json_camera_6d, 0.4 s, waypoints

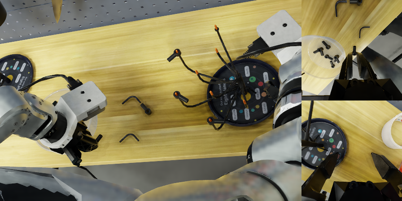R 231 -44 729, 13 -4 99, 82 -56 -13, 82. L -102 73 780, 44 31 84, 58 62 -53, 10. Camera 697, -33 -40 -85
{"right": {"position": [0.231, -0.044, 0.729], "rotation": [-0.563, -0.825, 0.043, 0.816, -0.564, -0.130], "gripper": 0.082}, "left": {"position": [-0.102, 0.073, 0.780], "rotation": [0.684, -0.724, -0.092, 0.580, 0.616, -0.533], "gripper": 0.010}}

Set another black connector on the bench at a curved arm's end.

{"right": {"position": [0.233, -0.040, 0.729], "rotation": [-0.554, -0.830, 0.061, 0.820, -0.557, -0.134], "gripper": 0.082}, "left": {"position": [-0.100, 0.073, 0.779], "rotation": [0.689, -0.718, -0.101, 0.572, 0.623, -0.533], "gripper": 0.003}}
